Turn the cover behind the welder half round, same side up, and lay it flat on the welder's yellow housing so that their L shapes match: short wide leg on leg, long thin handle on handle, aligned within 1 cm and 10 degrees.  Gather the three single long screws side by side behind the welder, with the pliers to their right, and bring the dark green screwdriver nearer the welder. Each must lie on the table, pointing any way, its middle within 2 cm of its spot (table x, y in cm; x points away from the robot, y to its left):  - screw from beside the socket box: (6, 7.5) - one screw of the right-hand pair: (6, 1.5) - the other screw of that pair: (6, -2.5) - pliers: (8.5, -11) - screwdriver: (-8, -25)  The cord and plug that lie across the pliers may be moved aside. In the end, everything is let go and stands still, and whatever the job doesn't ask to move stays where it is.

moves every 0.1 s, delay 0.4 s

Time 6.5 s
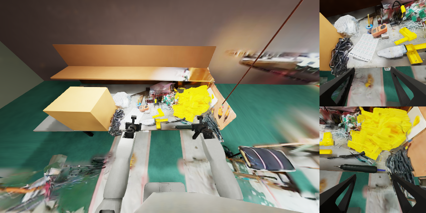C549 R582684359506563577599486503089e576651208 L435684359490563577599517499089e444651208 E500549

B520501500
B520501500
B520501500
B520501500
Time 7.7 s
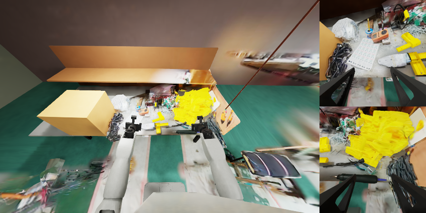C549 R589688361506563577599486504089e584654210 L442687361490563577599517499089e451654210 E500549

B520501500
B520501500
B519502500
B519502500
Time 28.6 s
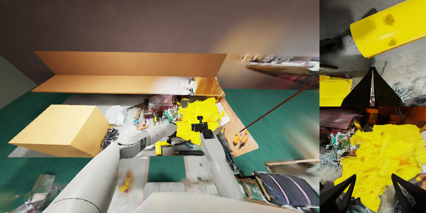C549 R589685359506563577599486503089e583651209 L530731345500600499404500529004e459621284 E500549

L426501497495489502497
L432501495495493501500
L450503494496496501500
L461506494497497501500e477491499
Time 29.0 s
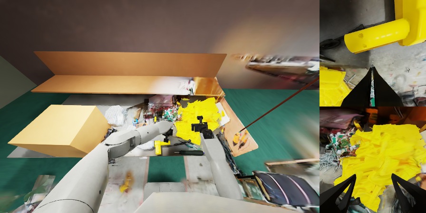C549 R589685359506563577599486503089e583651209 L516725346500600495401501517002e445620284 E500549

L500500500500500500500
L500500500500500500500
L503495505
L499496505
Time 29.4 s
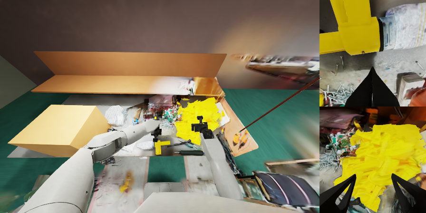C549 R589685359506563577599486503089e583651209 L491726344499599489400499506000e430618281 E500549

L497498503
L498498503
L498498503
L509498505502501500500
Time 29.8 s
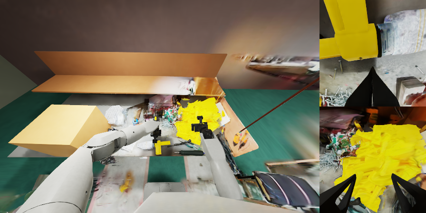C549 R589685359506563577599486503089e583651209 L492727342499599488400500507000e429617281 E500549

L521499506504501500500
L542499508506502499518
L561498508507504498518
L561499506507505498515
L552500503505504498500
L526508502503502499500
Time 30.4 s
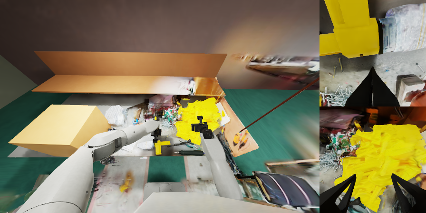C549 R589685359506563577599486503089e583651209 L493727345498600491400499506001e431617282 E500549

L507515502
L496517501
L498514499
L502509497
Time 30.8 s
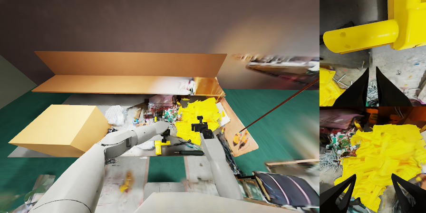C549 R589685359506563577599486503089e583651209 L516727347502600499401502512017e443619284 E500549

L506504496
L506501496
L504501497
L503501498
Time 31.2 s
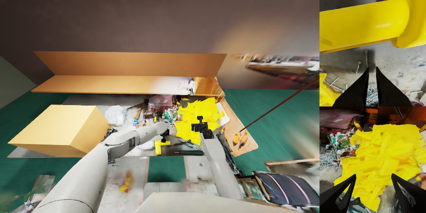C549 R589685359506563577599486503089e583651209 L512732349500600501401499510017e446620284 E500549

L502501498
L502501498
hold
hold
